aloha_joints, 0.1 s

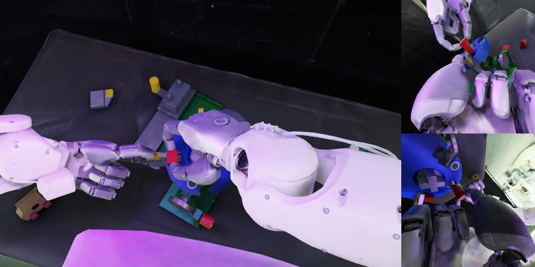R joints 124 -28 -34 115 -52 -8 -21, 360 93 252, -17 48 -86, -95 -32 1, 19, tips -42 -80 197, -39 -106 197, -21 -75 99, -2 -79 92, 15 -87 82. L joints 124 -72 -60 115 29 8 -25, 355 140 198, 6 -100 0, -1 0 -100, 57, tips -53 65 200, -53 135 201, -20 75 102, 0 77 96, 19 83 84. Camera 187 3 796, 38 9 -92, 24 -97 0
[2.173, -1.251, -1.044, 2.007, 0.501, 0.136, -0.429, 0.59, -0.053, 0.065, 0.200, -0.053, 0.135, 0.201, -0.020, 0.075, 0.102, 0.000, 0.077, 0.096, 0.019, 0.083, 0.084, 2.162, -0.489, -0.596, 2.010, -0.901, -0.139, -0.365, 0.20, -0.042, -0.080, 0.197, -0.039, -0.106, 0.197, -0.021, -0.075, 0.099, -0.002, -0.079, 0.092, 0.015, -0.087, 0.082]

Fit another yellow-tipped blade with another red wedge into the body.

[2.191, -1.229, -1.066, 2.009, 0.513, 0.137, -0.411, 0.14, -0.053, 0.065, 0.200, -0.053, 0.135, 0.201, -0.020, 0.075, 0.102, 0.000, 0.077, 0.095, 0.019, 0.083, 0.084, 2.162, -0.489, -0.596, 2.010, -0.901, -0.139, -0.365, 0.00, -0.043, -0.079, 0.197, -0.039, -0.106, 0.197, -0.021, -0.075, 0.099, -0.002, -0.079, 0.093, 0.015, -0.087, 0.082]
